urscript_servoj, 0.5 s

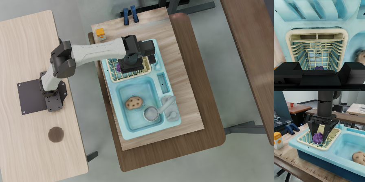R joints 1 121 103 -74 1 1, 353 5 90, -4 -2 -100, -1 -100 2, 43. Camera 343 -289 1224, 5 15 -99, 97 -26 1
servoj([0.0167, 2.1080, 1.7957, -1.2968, 0.0123, 0.0259])
rq_move(105)

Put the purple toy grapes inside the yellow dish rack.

servoj([0.0173, 2.1227, 1.7307, -1.1973, -0.0053, 0.0055])
rq_move(255)
